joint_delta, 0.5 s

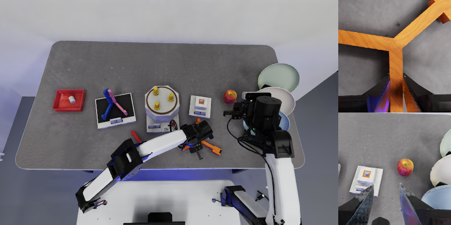R joints 4 63 79 -54 3 1, 318 -297 308, 77 -1 -64, -1 -100 1, 30. L joints -62 136 112 -51 1 8, 243 -163 18, 8 -24 -97, -94 -34 1, 14. Camera -1 -6 942, 41 -4 -91, -2 -100 3

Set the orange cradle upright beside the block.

R500500500500500500501 L500504498500502500486
